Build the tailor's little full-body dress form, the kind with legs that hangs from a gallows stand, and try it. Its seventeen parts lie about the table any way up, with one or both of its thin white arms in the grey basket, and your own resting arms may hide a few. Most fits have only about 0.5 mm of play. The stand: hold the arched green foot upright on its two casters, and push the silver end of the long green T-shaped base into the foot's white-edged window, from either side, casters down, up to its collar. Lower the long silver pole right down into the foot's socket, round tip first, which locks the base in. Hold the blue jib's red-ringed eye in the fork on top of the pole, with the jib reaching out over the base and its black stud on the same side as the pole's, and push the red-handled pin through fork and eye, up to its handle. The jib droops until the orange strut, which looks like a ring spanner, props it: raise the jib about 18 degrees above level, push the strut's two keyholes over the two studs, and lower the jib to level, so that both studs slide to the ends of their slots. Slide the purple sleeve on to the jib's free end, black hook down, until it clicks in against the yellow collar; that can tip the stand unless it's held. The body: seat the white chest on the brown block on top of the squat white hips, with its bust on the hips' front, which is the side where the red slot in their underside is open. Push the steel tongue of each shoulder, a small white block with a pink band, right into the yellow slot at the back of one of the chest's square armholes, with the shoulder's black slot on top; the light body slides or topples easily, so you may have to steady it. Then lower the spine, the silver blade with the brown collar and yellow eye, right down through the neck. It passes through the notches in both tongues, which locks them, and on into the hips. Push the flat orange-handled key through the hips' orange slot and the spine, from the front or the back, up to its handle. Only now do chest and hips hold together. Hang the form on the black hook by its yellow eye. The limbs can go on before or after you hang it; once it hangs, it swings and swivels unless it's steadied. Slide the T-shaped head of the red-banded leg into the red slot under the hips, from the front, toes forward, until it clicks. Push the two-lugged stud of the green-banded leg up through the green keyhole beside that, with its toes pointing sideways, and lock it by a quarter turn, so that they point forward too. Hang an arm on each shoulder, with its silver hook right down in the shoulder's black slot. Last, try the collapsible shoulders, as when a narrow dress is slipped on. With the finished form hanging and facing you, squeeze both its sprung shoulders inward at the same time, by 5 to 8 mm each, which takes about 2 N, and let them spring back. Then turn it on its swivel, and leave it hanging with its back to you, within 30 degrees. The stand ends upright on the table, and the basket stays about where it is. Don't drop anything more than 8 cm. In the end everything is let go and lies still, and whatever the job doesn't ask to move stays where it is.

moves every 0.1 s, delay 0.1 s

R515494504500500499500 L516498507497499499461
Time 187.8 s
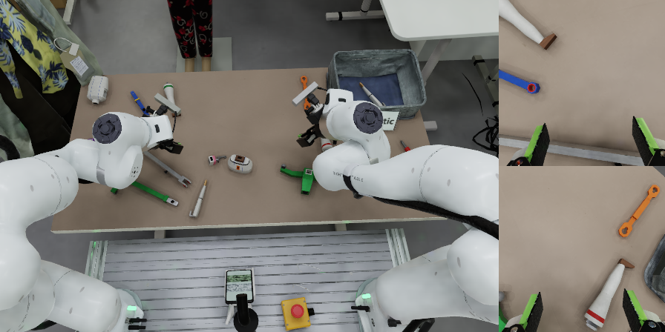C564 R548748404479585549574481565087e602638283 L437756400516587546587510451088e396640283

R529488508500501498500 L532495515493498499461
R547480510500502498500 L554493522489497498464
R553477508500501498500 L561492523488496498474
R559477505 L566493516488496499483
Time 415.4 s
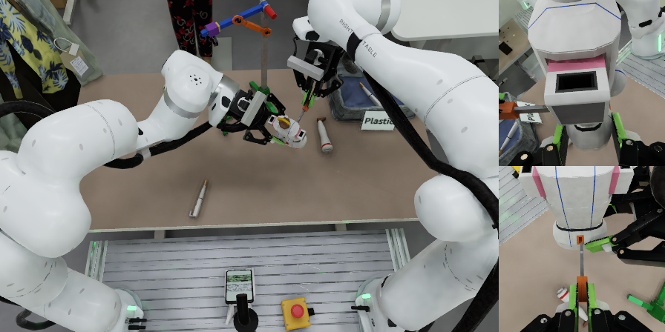C564 R539701394480592465417503555012e595641306 L527716378584544468451536421048e411645306

hold
R501501500499499500490
R502502501
R500501501
R498501498
R497501496
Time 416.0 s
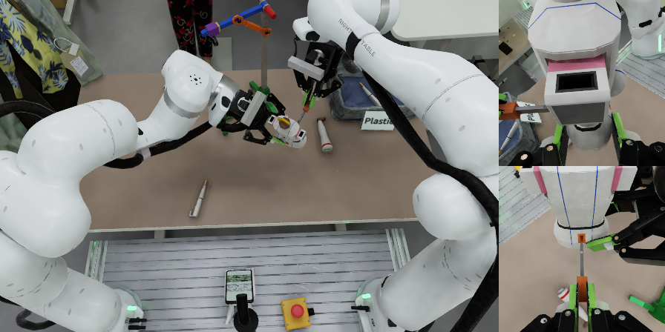C564 R539702394481591464416503554012e595641306 L527716378584544468451536421048e411645306

R497502495
R497502496
R497502496
R497502496
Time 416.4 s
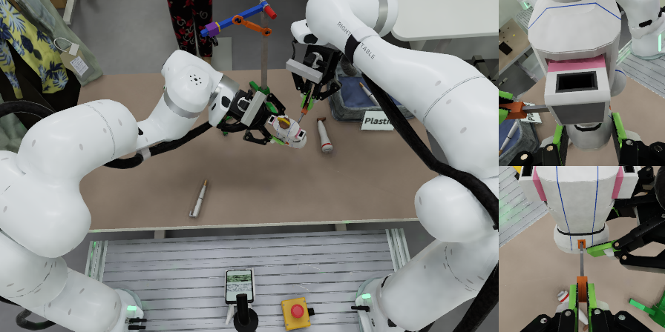C564 R538703392481591464416504554012e595641305 L527716378584544468451536421048e411645305

R497502496
R496502495
R496503494
R496503494
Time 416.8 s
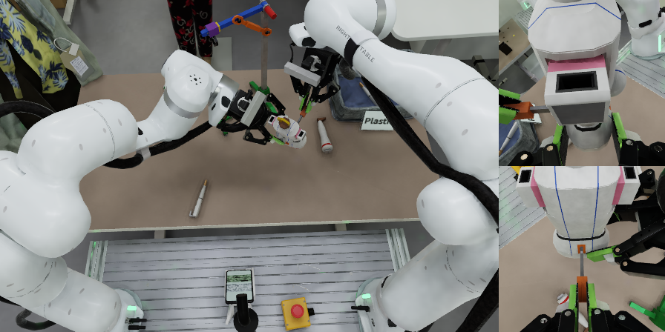C564 R537704390481591464416504554012e596641304 L527716378584544468451536421048e411645305

R497502495
R497502495
R497502495
R496503494
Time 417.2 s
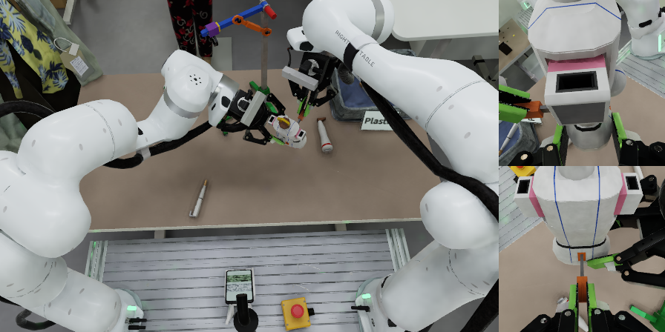C564 R536705388481591464416503554012e596640303 L527716378584544468451536421048e411645305

R496503494
R497502495
R497502496
R497502495
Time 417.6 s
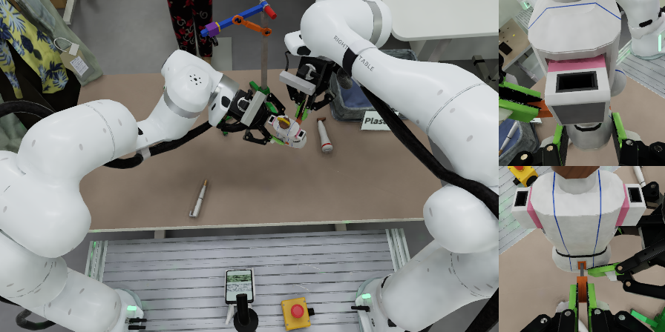C564 R535705387481591464416503554012e597640302 L527716378584544468451536421048e411645305

R496503494
R496502494
R496502494
R496502494
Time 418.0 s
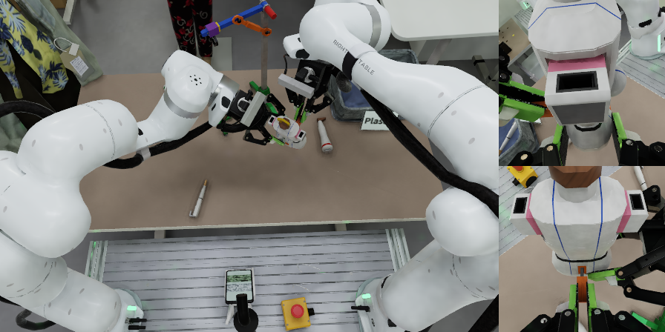C564 R534706385481592465416503554012e598640301 L527716378584544467450536421048e411645305

R495503493
R494503492
R494503492
R496502495
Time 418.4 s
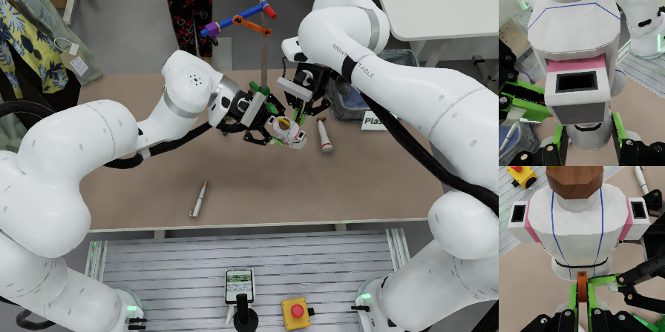C564 R533707384481592465416503554012e598640300 L527716378584544467450536421048e411645305

R496501495 L501498501
R496501495 L501498501
R496501495 L501498501
R496501495 L501498501
R496501495 L501498501
R496501495 L501498501
R496501495 L501498501
R498500497 L501498501
R500499499 L501498501
R500499499499499501514 L501498501
R499499499499499501513
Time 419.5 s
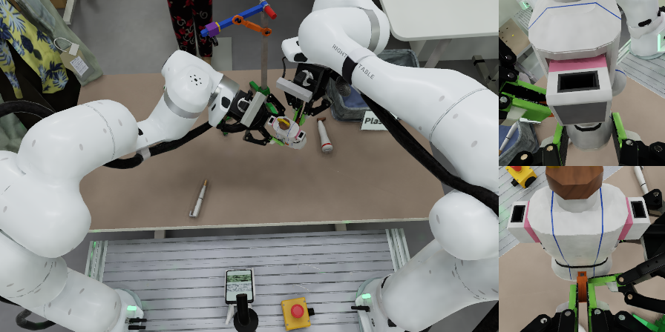C564 R534707384481592465416503554012e598640300 L527716378584544468450536421048e411645305

R499500498499499500513
R499500500500500500505 L499501498
L499502498
hold
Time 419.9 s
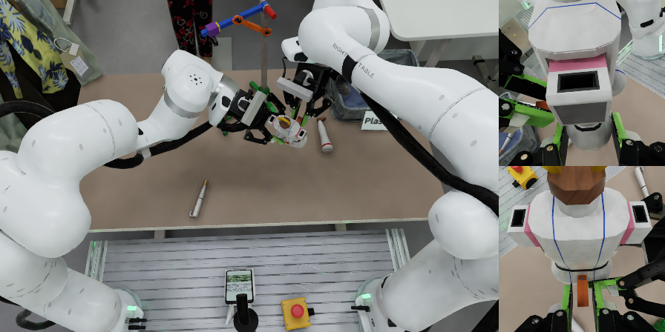C564 R533707384481591464416503554025e598640300 L527716378584544468451536421048e411645305

hold
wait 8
L500513499502498500490
L499527498504496500490
L497542495506494501490
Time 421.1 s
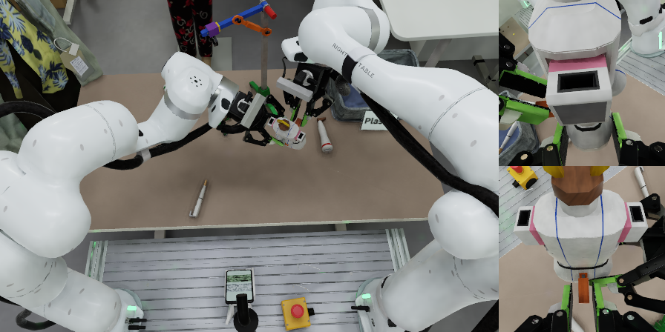C564 R533707384480591464416503554025e598640300 L526721378584545471452538421048e411645305

L495546493507493502490
L491540494507494503490
L488535495506495503490
L488512503503497501490
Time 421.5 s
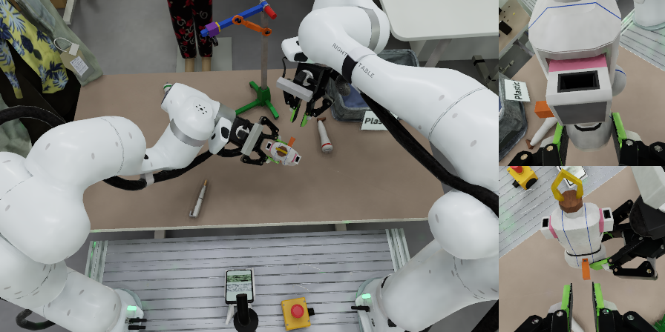C564 R533707384480591464416503554025e598640300 L523739375584551482456543421048e411644303

L489495509501499499490
L490475516499501497490
L488470517498501496490
L486463518497502496490
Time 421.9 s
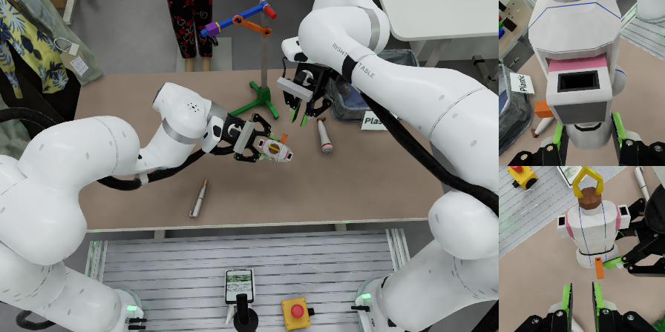C564 R533707384480591464416503554025e598640300 L518733381586548482458545421048e409644302

L484459516496503497490
L479457515495504499490
L475458515496504499490
L471462511496504500490
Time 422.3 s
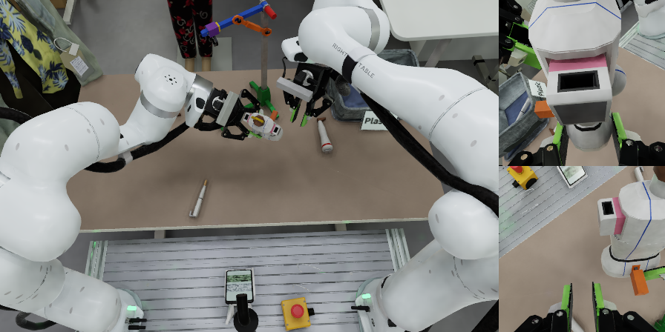C564 R533707384480591464416503554025e598640300 L509715387586544475456542421048e406643302

L468463509496504501490
L463468506497503502490
L460472504498502502490
L456479498499502502490
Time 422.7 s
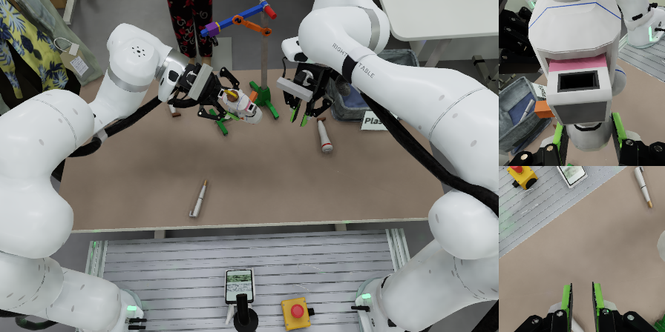C564 R533707384480591464416503554025e598640300 L493701390585544470452538421048e402642299

L454481496
L453485493
L452488490499500501490
L453489485
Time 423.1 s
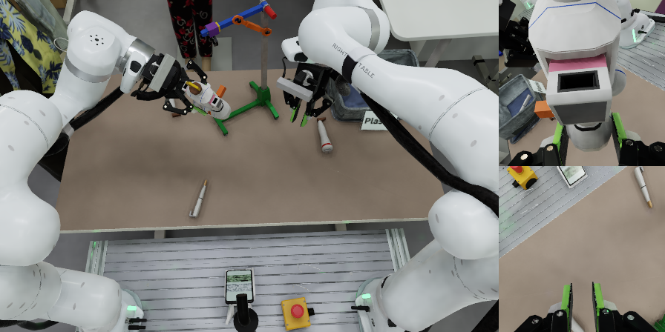C564 R533707384480591464416503554025e598640300 L473694387584545468450537421048e398641293

L453488484
L456489482
L460491482499500499490
L471493486
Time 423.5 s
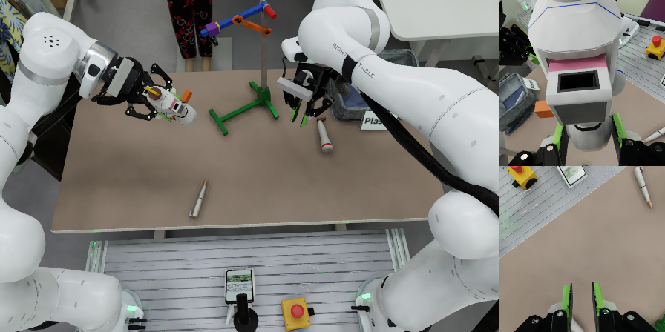C564 R533707384480591464416503554025e598640300 L454689379584545468450536421048e394640285

L479495489
L492498495
L498500498
hold
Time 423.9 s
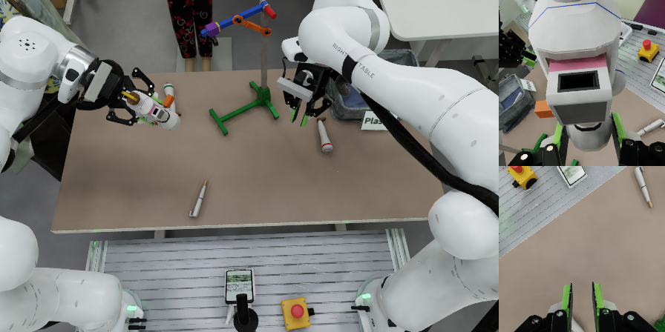C564 R533707384480591464416503554025e598640300 L449688376584544468450536421048e393640281

hold
hold
R504484507
R507468514
R496479529507497500514
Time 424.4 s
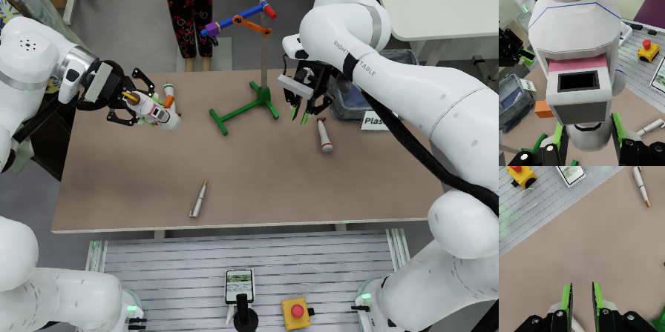C564 R535700386480592465416502554025e597640301 L449688376584544468450536421048e393640281

R481504541514495500514
R464529547521493499511
R460531548524490500500
R455526545527488502500
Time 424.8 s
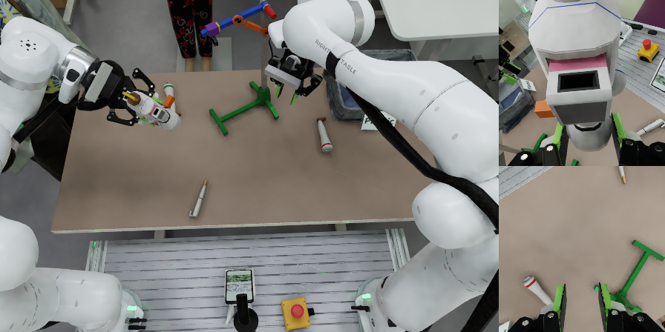C564 R521706405480598490411486543039e592641305 L449688376584544468450536421048e393640281

R452523542527487502500
R444515534528485503500
R439510527528483504500
R436505517527482506500
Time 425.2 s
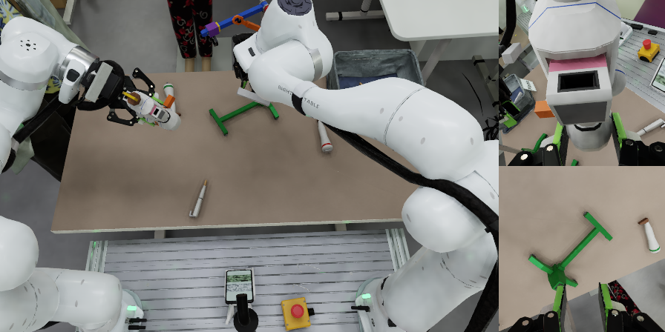C564 R496712419471592525406468511039e586643306 L449688376584544468450536421048e393640281

R437503510525482506500
R440505510519486506500
R444509513515489506500
R452522525509493504500
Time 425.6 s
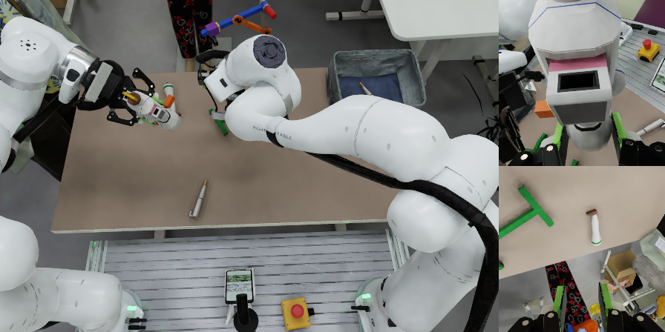C564 R470714422455578543411460480039e578647311 L449688376584544468450536421048e393640281

R457532531504496503500
R465539535
R469539532
R472543527
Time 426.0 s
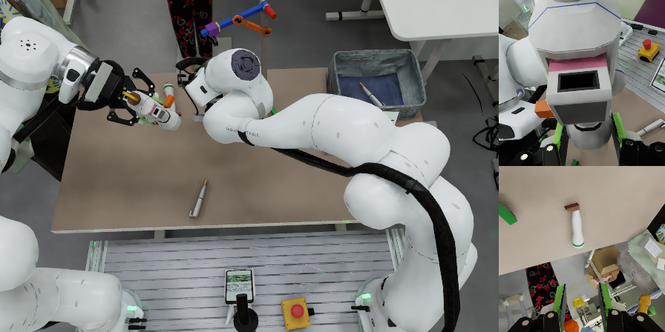C564 R454730434451575544413458476039e565659324 L449688376584544468450536421048e393640281

R473545525
R477546522501500499500
R480543518502500498500
R485532511
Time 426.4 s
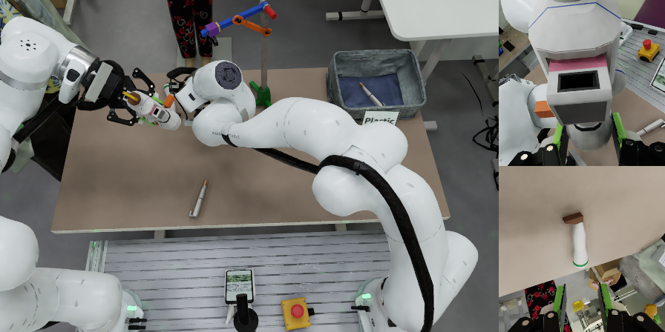C564 R444750442452576544412459475039e555673334 L449688376584544468450536421048e393640281

R489523508
R495509504
R498502502
hold
